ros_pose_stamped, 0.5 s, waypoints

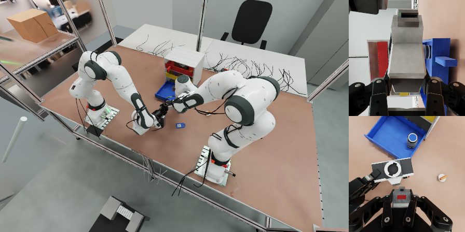R 222 -132 170, 18 9 -98, 48 -88 1, 51. L 234 -24 131, 96 -27 -3, -3 1 -100, 43. Camera -466 -403 1069, 53 25 -81, 43 -90 0
right_pose: {position: {x: 0.2216, y: -0.1316, z: 0.1703}, orientation: {x: -0.964, y: -0.245, z: -0.097, w: 0.021}}
right_gripper: {position: 0.0507}
left_pose: {position: {x: 0.2341, y: -0.0244, z: 0.1313}, orientation: {x: -0.431, y: 0.575, z: -0.554, w: 0.421}}
left_gripper: {position: 0.0433}

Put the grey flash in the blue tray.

right_pose: {position: {x: 0.3405, y: -0.0628, z: 0.1833}, orientation: {x: -0.989, y: -0.127, z: -0.079, w: 0.013}}
right_gripper: {position: 0.0109}
left_pose: {position: {x: 0.2336, y: -0.0240, z: 0.1308}, orientation: {x: -0.431, y: 0.575, z: -0.554, w: 0.421}}
left_gripper: {position: 0.0030}
